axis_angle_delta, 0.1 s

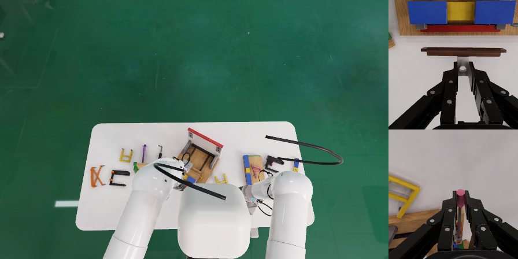R 398 -126 65, 8 41 -91, -87 47 14, 11. L 445 82 86, 11 -2 -99, -48 -88 -3, 15. Camera 75 8 1393, 47 1 -88, 4 -100 1

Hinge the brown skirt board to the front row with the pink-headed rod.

right gripper: 0.0
left position: 0.5 0.3 -0.8; rotation: 0.70 0.29 0.65 0.8; gripper: 0.0
